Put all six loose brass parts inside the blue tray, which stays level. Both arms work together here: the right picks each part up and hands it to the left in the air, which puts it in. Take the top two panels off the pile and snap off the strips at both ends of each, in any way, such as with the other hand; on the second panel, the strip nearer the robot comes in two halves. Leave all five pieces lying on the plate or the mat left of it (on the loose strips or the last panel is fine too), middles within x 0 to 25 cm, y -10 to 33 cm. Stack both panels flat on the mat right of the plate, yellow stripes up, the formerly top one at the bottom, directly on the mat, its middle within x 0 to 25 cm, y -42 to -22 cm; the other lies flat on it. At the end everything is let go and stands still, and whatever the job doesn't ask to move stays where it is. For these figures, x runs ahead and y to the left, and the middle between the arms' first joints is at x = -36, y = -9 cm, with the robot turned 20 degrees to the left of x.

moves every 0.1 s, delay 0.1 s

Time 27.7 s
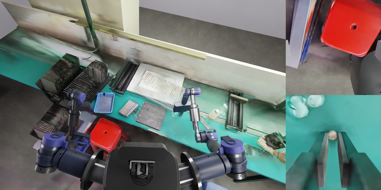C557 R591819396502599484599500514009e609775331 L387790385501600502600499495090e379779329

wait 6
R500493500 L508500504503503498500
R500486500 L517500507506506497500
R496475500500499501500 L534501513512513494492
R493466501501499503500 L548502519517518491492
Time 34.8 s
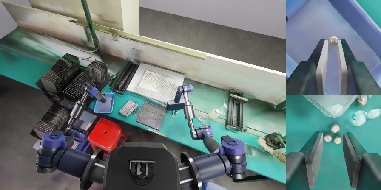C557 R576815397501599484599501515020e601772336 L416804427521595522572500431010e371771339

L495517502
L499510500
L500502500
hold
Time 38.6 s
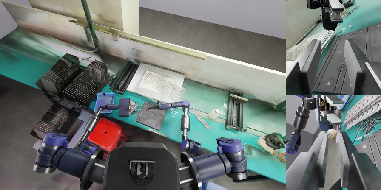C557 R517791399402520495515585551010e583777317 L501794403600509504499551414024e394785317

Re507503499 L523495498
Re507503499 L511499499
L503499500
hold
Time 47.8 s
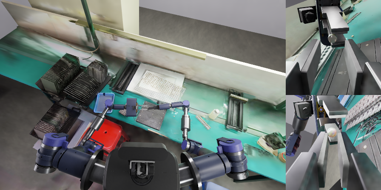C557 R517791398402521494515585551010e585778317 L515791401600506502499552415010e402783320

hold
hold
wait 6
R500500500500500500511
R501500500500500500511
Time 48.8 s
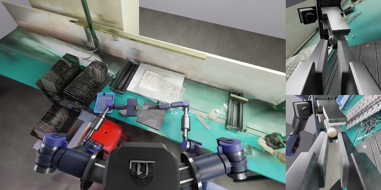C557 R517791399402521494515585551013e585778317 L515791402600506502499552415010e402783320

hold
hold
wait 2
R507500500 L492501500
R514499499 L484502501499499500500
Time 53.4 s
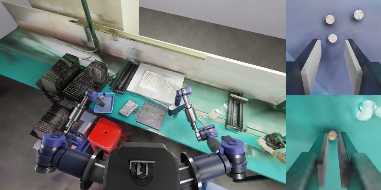C557 R579818393508598484587501549009e610773335 L410815424517597519574501433024e368773333

R493464501501500505500 L513467498504504496500
R481468502501501514500 L528475495509509492500
R469475502501501522500 L541484493513513488500
R454479503501501533500 L553490489517518484500
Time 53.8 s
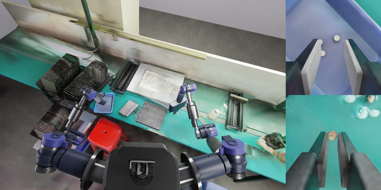C557 R572804394489599487586516548009e607773335 L422803422531591528565502424024e368775329

R443484503501501542500 L565493486520522481500
R439484504501502546500 L567494484520522480500
R438483502501502547500 L567493484520522479500
R437482502501502546500 L567494483519522480500
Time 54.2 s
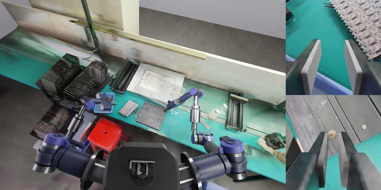C557 R546796397430570492558564550009e600777326 L451799416567565535536514408024e370782314

R439483502501502545500 L568492484519522479500e522510482
R446487503501502536500 L568491485520522479500e526508492
R452494502499501525500 L568492484519521479500
R466497501500500512500 L567490485519521479500
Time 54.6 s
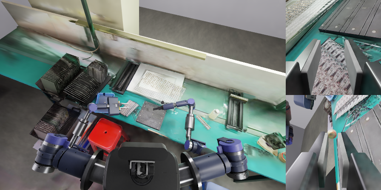C557 R525792398404528494522583551009e590779317 L476798408590535524512532406024e378785309

R479500501500500503500 L567488486518521480500
R490500501 L559491490512515487500
R497500500 L552489494506508492500
L537493496503504496500
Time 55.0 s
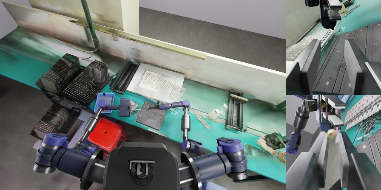C557 R517791399402521495515584551009e585778317 L505794403600508504499552415024e394784317

L524496498
L511498500
Re505502499 L503499500
Re505502499
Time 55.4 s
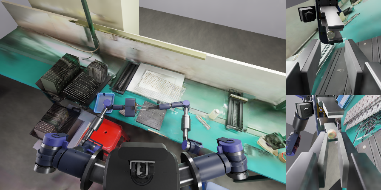C557 R516791398402521494515584552009e585778317 L512792401600505501498552415024e400784319

hold
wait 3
L502499500
L505498501
L507498500
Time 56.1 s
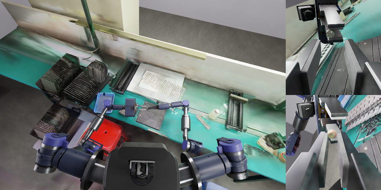C557 R516791399402521494515584552009e586778317 L512792401600506502499552415024e400784319

L507497500
L504498500500500500482
L501499500500500500482
hold
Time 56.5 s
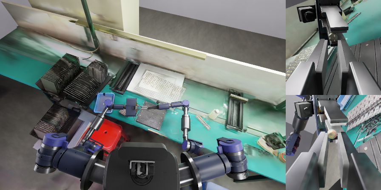C557 R516791399402521494515584552009e586778317 L514791402600506502499552415007e401783320

hold
hold
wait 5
L500501500500500500519
L500500500500500500519
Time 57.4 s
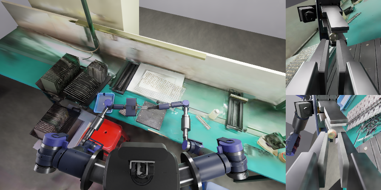C557 R516791399402521494515584552009e586778317 L514791402600506502499552415019e401783320

L500500500500500500506
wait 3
L494501501
L488501501
L492501501
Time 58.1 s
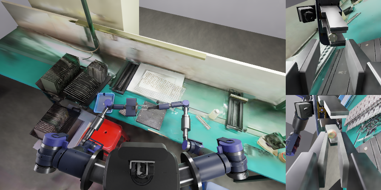C557 R516791399402521494515584552009e586778317 L513791402600506502498552415026e401783320

L498501500
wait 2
L504499499
L507498498
L507498498
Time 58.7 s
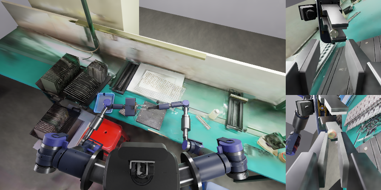C557 R516791399402521494515584552009e586778317 L512791402600506502498553415026e400783320

L508498498
L504499499500500500481
L501500499500500500481
L500500500500500500495
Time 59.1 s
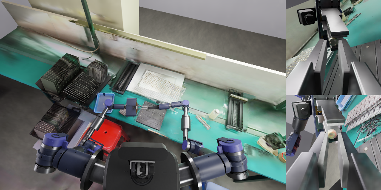C557 R516790399402520495515584552009e586778317 L514790401600506502498553415010e402783320

hold
hold
hold
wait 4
R500500500500500500511
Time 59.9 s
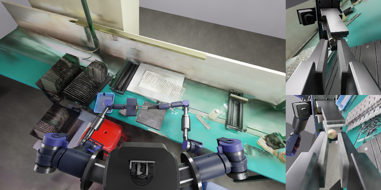C557 R516790399402520495515584552009e586778317 L514790401600506502498553415010e402783320

R500500500500500500511
hold
hold
hold
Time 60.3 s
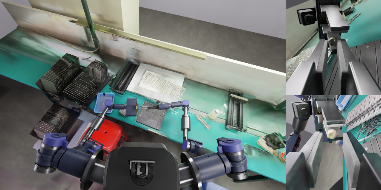C557 R516790399402520495515584552020e586778317 L514790401600506502498553415010e401783319

hold
R508499499 L492501500
R515498499 L483502501499499501500
R531501500503498493500 L466505505494493506500
R545504502505497487500 L451507508489488510500
R555511506510495476500 L439508509485483516500
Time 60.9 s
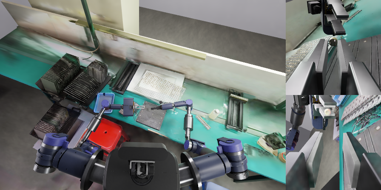C557 R528791398405530493521581555020e594779319 L502791403599514510503544410010e392785315

R561516508515492467500 L431511511481478520500
R564517511516491465500 L429510513481477521500
R564516511516492464500 L429511512480478522500
R565516511516492464500 L429509513481478522500e486495509
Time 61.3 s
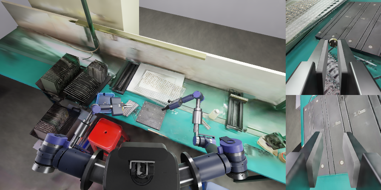C557 R552798400429570493545554571020e608777326 L476796408584545529522520405010e377785309

R565515511515491465500 L429508514481477521500e494493519
R557515509513493469500 L431508512480478521500
R548515507512494474500 L430506513480478521500
R531521505508496483500 L432505514481478520500
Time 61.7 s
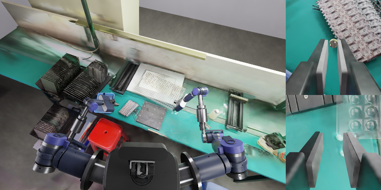C557 R577804404471596504553512584020e621775330 L446800413553578533550503414009e373781318

R518527503504498490500 L435505512481479520500
R509525501501499495500 L450511509485484515500
R502520500 L465516508490489510500
R500510500 L482519505495494505500
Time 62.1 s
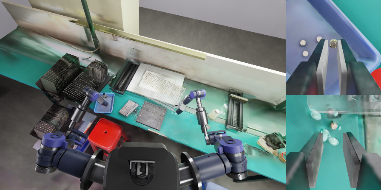C557 R584814405485598509551500586020e626776328 L422804419522595523572500430009e373774334

R500502499 L494518502498498502500
L498511500
L499503499
hold
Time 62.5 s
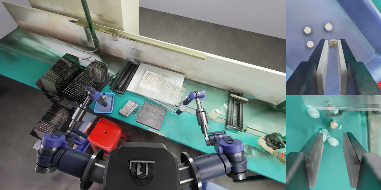C557 R585816405485598509551500586020e626777327 L418810420517597519575500434009e372774334

hold
R497505502 L501508500
R495509505 L501515500
R496510504 L500517499
R496510503 L500517500
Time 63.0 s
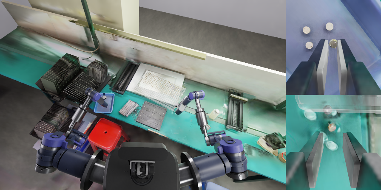C557 R584819406485598509551500586020e626777326 L417814420517596520575500434009e372775333

R498506501500500500487 L500510500500500500515
R499501500500500500487 L500503499500500500515
L500500500500500500505
hold
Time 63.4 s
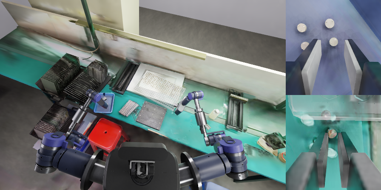C557 R583820407485598509551500586010e625777326 L417818420517597519575500434024e372775331

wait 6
R502493499 L500493500
R503486499 L500485500
R504476498 L505475499502502498500
R504467497500500501500 L511468499504504496500
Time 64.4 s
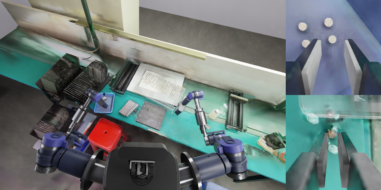C557 R583817406485599508550500586010e625777327 L418814419517596520574500433024e372775331

R494471497498501506500 L523475497508509493500
R485478496496503510500 L534482495512513489500
R468483494492505518500 L548488490516517484500
R454486493489506525500 L559492488520521481500
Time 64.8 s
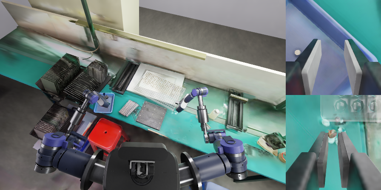C557 R577804404470595504553514583010e621775330 L433802418539587532559503420024e371778325

R445486492487507530500 L562493487521523480500
R439484491486508533500 L564492486521523479500
R437484490486508534500 L564492486520523478500
R439484491486508534500 L563492486520523479500
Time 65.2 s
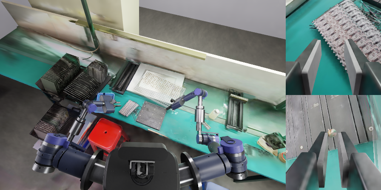C557 R552797402429570494546553572010e608777327 L461798411575557533528518406024e373784311

R439484490485508533500 L563491486520522479500e521506494
R438483490485508533500 L564490487520522478500e531504507
R446488493489506525500 L563490488519522479500
R453494496492504517500 L562489488518521480500
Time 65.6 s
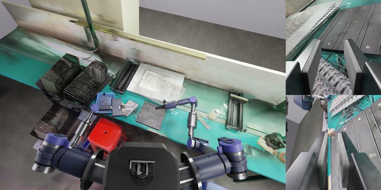C557 R527792398405529494522581554010e593779319 L488796404597521515504542410024e383786310

R467498499496502509500 L554491492512514487500
R479500500 L547492495505507493500
R490500500 L533494497502503497500
R498500500 L520496499
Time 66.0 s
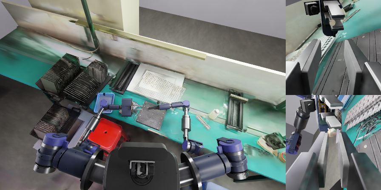C557 R517791399402521495515585551010e586779316 L506792402600507503499552415024e395784318

L510498499
L503499499
hold
hold
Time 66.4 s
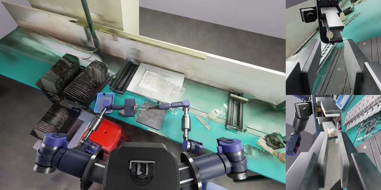C557 R517791399402521495515585551010e586779316 L510791401600506502499552415024e398784319

L503500501
L507500502
L509500502
L509500501
L508499501
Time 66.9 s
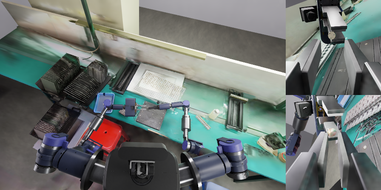C557 R517791399402521495515585551010e586779316 L513791401600506502499552414024e400783320

L508499501
L505499501500500500483
L502500500500500500483
Le495499502
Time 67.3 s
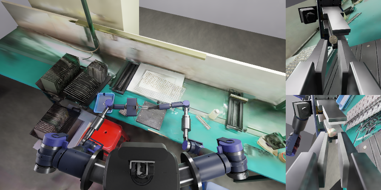C557 R517791399402521495515585551010e586779316 L515791402600506502499552414009e401783320

Le495499502
hold
hold
hold
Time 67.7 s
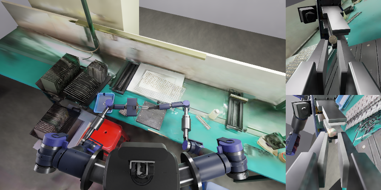C557 R517791399402521495516585551010e586779317 L515791402600506502499552415009e400783321

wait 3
R500500500500500500511
R500500500500500500511
hold
hold
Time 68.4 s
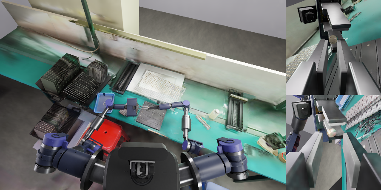C557 R517791399402521495516585551020e586779317 L515791402600506502499552415009e400783321

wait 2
R507499499 L491501500
R514498499 L483502501
R519498498498505501500 L468504503495495505500
R521498498496510502500 L453505507491490509500
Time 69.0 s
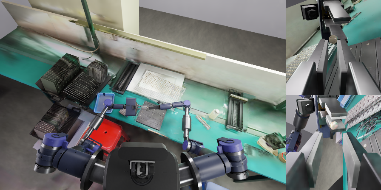C557 R521790398402520497516585550020e585780312 L509790402600508504500549413009e394783319

R512500496491519504500 L441509508487485514500
R503502494487526506500 L433511510482481518500
R499504491484533508495e468503410 L431510509483480519500
R498504490481539509495e458488396 L430509510483480519500e471498487
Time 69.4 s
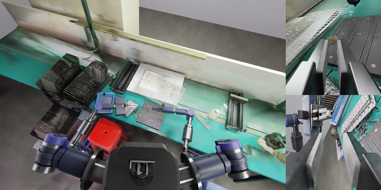C557 R525790397404515525523592531019e580782293 L485793407592531523513530406009e378785312

R498504488483536508500 L431510510483480519500e482497497
R498504489484533507500 L431508511483480519500
R499504492489523505500e514492439 L431506511482480518500
R498505492494513503500e515496464 L431507510482480518500
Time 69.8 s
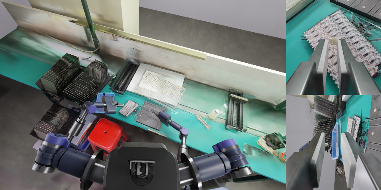C557 R523791393429516569517598495016e569776256 L452799412566567534540508408009e367781314

R500502497497506501500 L431505511482480519500
L430506510482480519500
Re522509499 L436504511483482517500
Re530513500 L439505510484483516500
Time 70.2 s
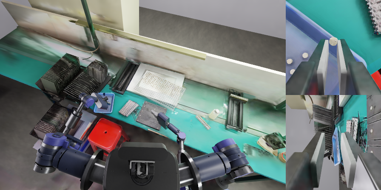C557 R524791393433516572515599492016e573776249 L423802417534590527564499423009e364775326

L457510508489487512500e503490521
L472516506493492508500e505496510
Re531511502 L487525502496496503500
Re539514503 L497532500
